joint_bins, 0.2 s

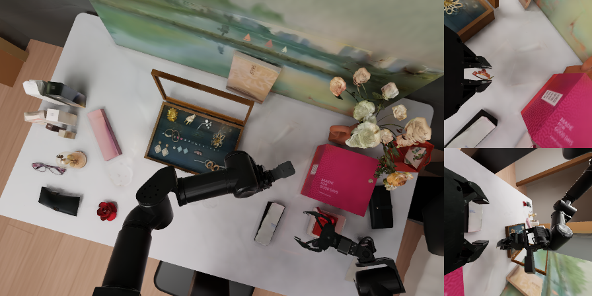R joints -5 -63 48 -92 -35 -21 54, 301 -182 179, 0 92 -39, 100 -2 -7, 85. L joints -44 15 -71 -77 74 63 29, 425 -23 71, 23 -21 -95, -69 -72 -1, 27. Camera 393 138 1171, 6 3 -100, 36 -93 0

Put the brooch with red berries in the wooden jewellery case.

128 128 128 128 128 128 128 205 128 143 128 117 126 128 119 0
